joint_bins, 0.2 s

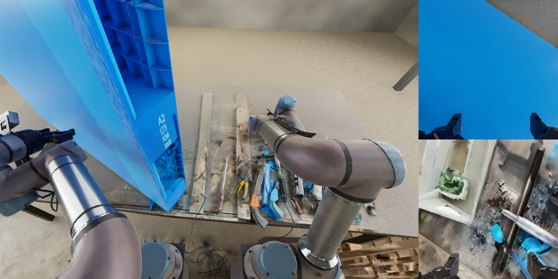R joints -90 -114 -99 -54 89 -117, 618 -340 141, 6 -2 -100, -88 -47 -5, 88. L joints 138 -99 113 -148 -128 34, 382 579 465, 83 -1 -56, 2 100 0, 87. Camera -63 33 990, 62 -1 -78, 1 -100 2

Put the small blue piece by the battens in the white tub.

125 119 130 133 129 106 255 128 128 128 128 128 128 255
